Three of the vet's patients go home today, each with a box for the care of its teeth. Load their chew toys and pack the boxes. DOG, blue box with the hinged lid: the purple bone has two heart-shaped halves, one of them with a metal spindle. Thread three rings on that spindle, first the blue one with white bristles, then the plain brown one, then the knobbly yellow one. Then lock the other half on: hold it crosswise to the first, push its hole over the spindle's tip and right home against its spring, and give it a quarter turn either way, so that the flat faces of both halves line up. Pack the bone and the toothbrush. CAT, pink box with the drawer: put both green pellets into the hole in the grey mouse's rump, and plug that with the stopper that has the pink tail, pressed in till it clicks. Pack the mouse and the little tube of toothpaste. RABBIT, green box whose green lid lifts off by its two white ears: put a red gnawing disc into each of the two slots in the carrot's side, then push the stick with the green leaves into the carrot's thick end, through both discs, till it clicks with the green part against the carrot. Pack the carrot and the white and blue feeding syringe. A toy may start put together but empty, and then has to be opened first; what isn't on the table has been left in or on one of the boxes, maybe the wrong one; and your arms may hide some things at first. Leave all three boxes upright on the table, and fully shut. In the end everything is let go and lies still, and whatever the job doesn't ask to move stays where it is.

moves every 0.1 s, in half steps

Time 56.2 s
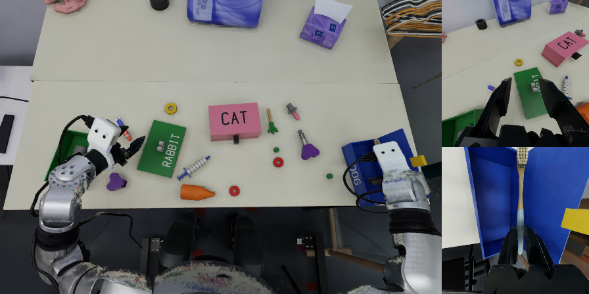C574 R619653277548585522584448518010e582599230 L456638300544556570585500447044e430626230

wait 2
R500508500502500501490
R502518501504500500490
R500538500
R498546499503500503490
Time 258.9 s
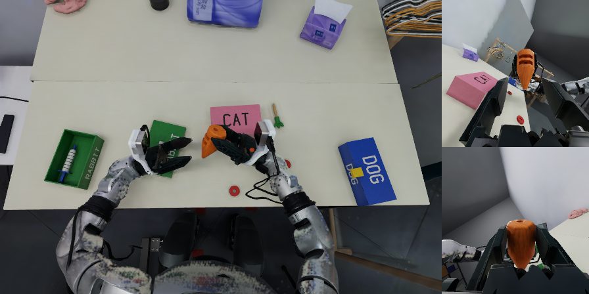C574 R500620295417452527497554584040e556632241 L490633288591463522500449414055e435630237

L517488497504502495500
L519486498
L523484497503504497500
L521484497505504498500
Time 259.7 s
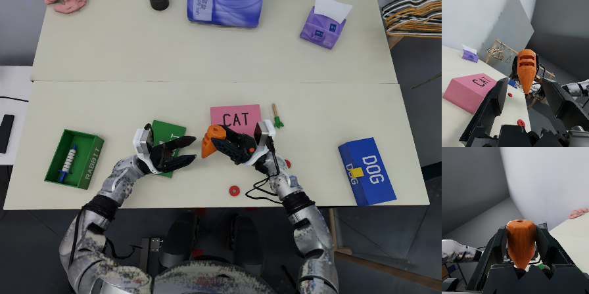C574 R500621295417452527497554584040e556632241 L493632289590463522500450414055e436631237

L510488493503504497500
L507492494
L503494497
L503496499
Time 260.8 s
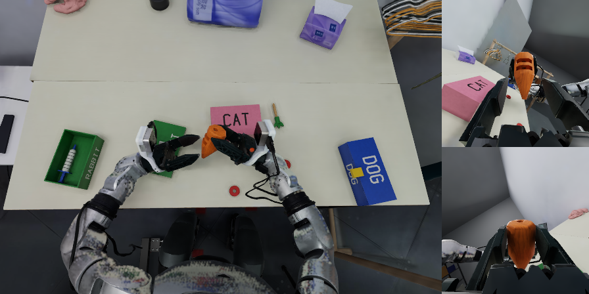C574 R500621295417452527497554584040e556632241 L495630289590462520498451413055e437631238

L530496503498502504500
L526498501
L522498501
L518498499
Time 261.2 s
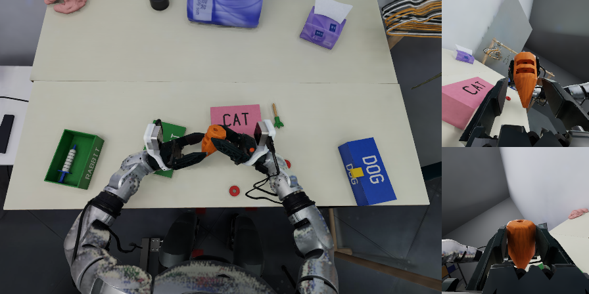C574 R500621295417452527497554584040e556632241 L499629290591463519499451413055e438631240

L517498501
L517498501
L513500500
L512500499
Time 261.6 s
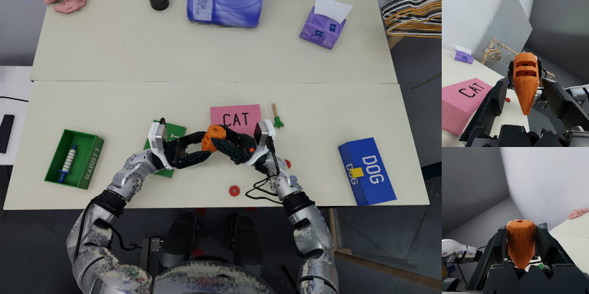C574 R500620295417452527497554584040e556632241 L502628290591463519499451413055e439631241

L513500500
L512498499
L507500499
L503502497497502501488
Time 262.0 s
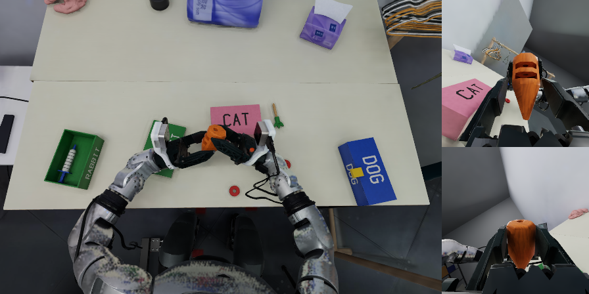C574 R500620295417452527497554584040e556632241 L503627290591463519499451413053e439632241

L503502499497502501488
L501502498497502501493
hold
hold
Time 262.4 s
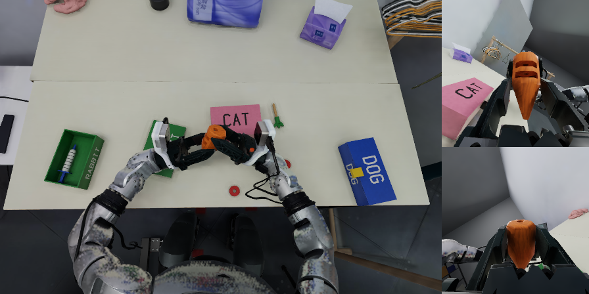C574 R500620295417452527497554584040e556632241 L503628290591464519498450413044e439631241

hold
L500502500500500500460
L500500500500500500460
L500500500500500500461
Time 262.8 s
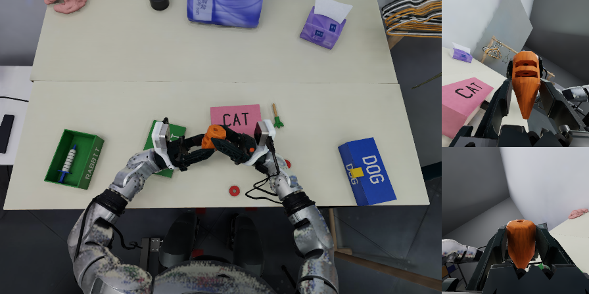C574 R500620295417452527497554584040e556632241 L503628290591464519498450413040e439631241

L500500500500500500461
L500500500500500500461
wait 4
R500500500501500498514
R500500500500500500512
R508504497500500500510
R516510494
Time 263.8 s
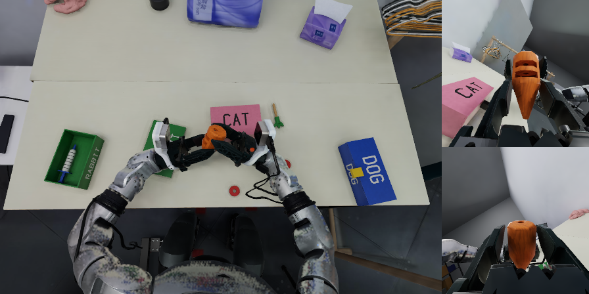C574 R501620295417452527497553585051e557632241 L503628290592464519498450413040e439631241

R531520490
R541528488
R543532489499500488500
R542532491498500479500
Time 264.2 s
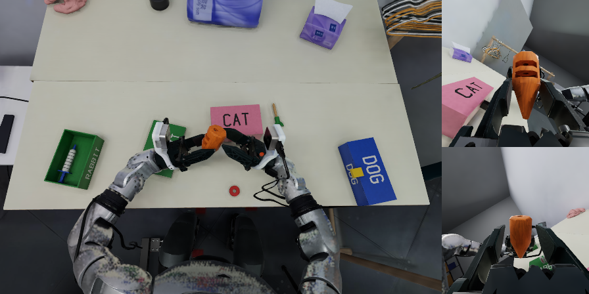C574 R507624293415454527499552585051e560632239 L503628290592464519498450413040e439631241

R536532488497496468500
R527532484496494461500
R526532486496492456500 L499502502503500503490
R526530488499494455500 L499504502506502507490
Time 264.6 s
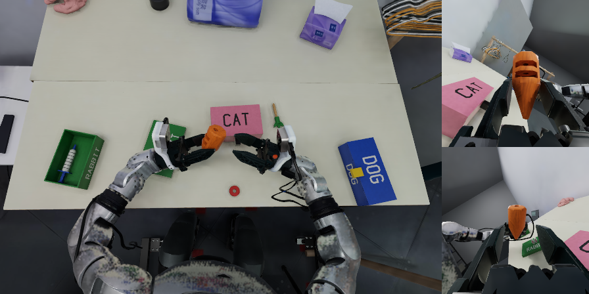C574 R513629291406476524509552585051e568627237 L503628290592465518498451413040e439631241

R527532488499494455500 L500506504512504512490
R527532488497494454500 L500510504514506517490
R529532489497496454500 L500514504515506520490
R531532490497496454500 L499516502515506520490
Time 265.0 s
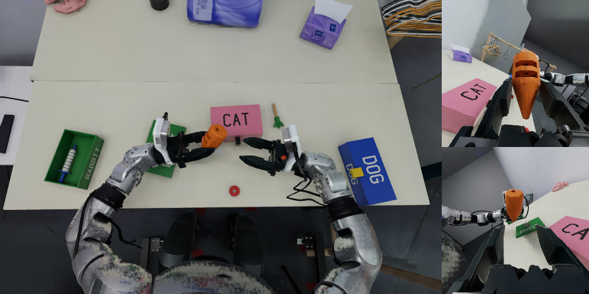C574 R518633289402502520519548586051e573620237 L503629291595472512499458409040e439629244

R533534491497496454495 L499516502515506520490
R536534493497494454495 L498516504517506521490
R540536494497494454500 L497514505517506521490
R544536496499494455500 L497516505515506520490
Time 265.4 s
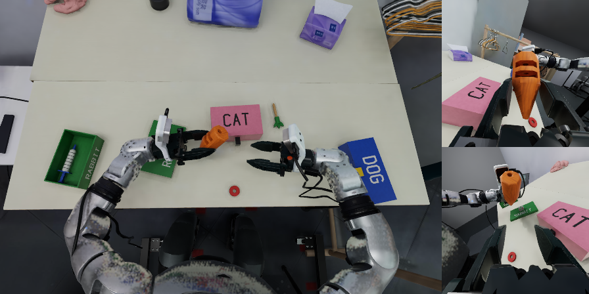C574 R523639288405529515527541587047e576613237 L503631291598483506500468405040e439627246

R547536498497494454500 L497516505515506520490
R549536498497494454500 L498514504515506520490
R552536497497494454500 L497514505517504521490
R554538498497494454500 L497514505517506521490
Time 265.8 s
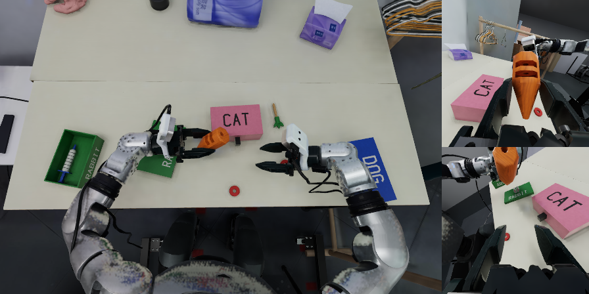C574 R530644287415553509530534589047e576608239 L503633292600495501500477403040e439625249

R554536498498496453500 L499514506518506519490
R554536498498496453500 L497514505517506521490
R552536497498496453495 L497514507517504521490
R552534497499494453495 L497514507517504521490
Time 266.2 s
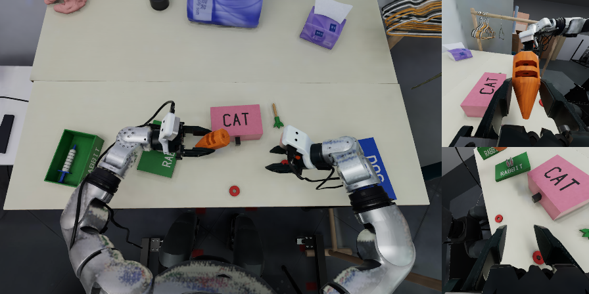C574 R538649286433574505534525591043e575604240 L503635293600507497498488401040e439622251

R548532500499496455500 L497512507516506518490
R546528501497496454500 L497512507516506518490
R542526504498498453500 L497510507512504517490
R538524504498498453500 L497510505511502514490
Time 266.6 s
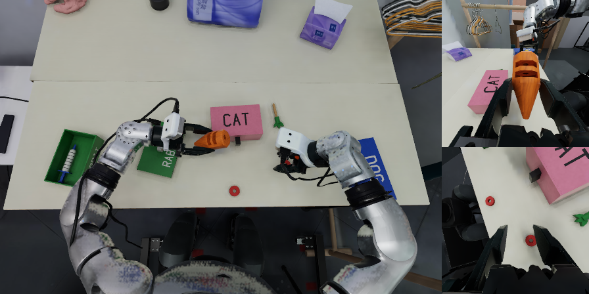C574 R544654286454589501534516593042e573601243 L503637293598518494495496400040e440621252

R540524505498498453500 L497506505506500507490
R539524507498500451500 L498502504
R541522508498500451500 L498498504
R539520507499500455500 L498498504
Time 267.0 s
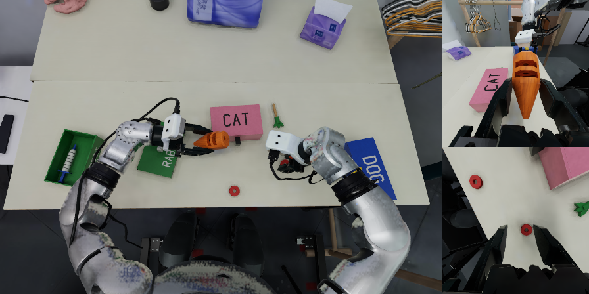C574 R548658287480598498533509594042e570599247 L503638293598520494494497400040e440620253

R534514507500502467500 L498498504
R531510505500502471500
R528508506501502474500
R529508509502502472500
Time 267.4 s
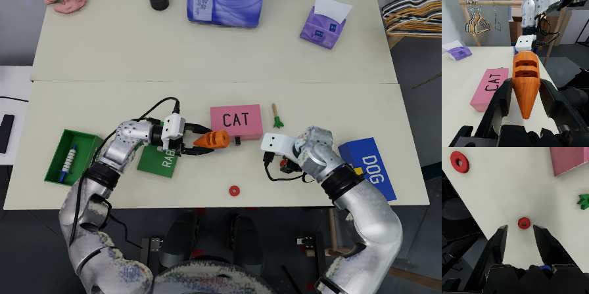C574 R551660287496600496532505595042e567598249 L503638294598520494495497400040e440620253

R525508507502502477500
R527506508502502477500
R527504508503502475500
R523502508504504482500
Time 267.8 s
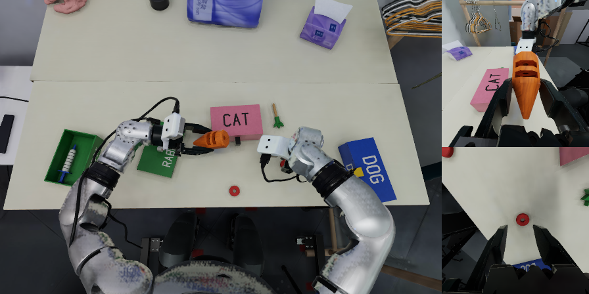C574 R553661287508600496530502595042e564599251 L503638294598520494495497400040e440620253

R518500508503504488500
R515498507503504495500
R515498507502504496500
R512496508503504497500
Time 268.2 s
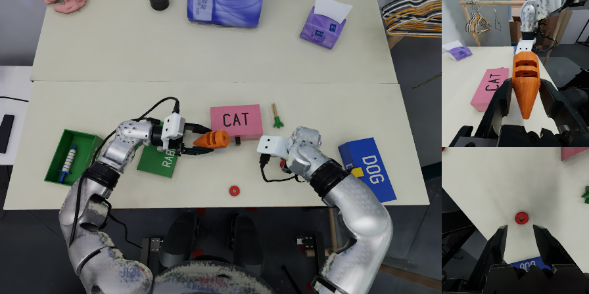C574 R554662287511599496531501595042e563599251 L503638294598520494495497400040e440620253

R513496506503504497500
R509496504
R507498503
R504498502
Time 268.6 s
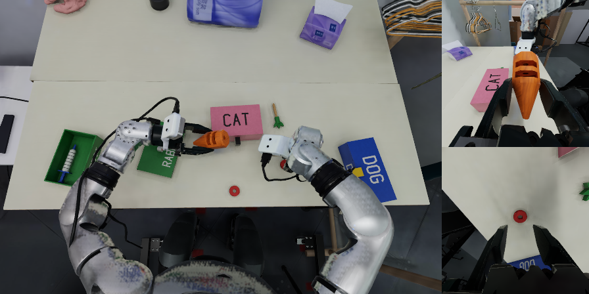C574 R555661287511599496532500595042e564599251 L503638294598520494495497400040e440620253

hold
hold
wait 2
R500510500
R500518500
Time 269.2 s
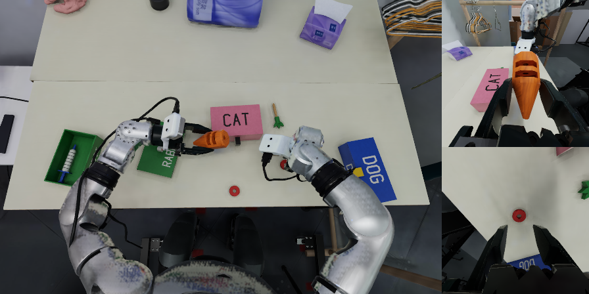C574 R555662288512599497532499595042e564599251 L503638294598520494495497400040e440620253

R500530500
R498536499
R498534499
R498526499
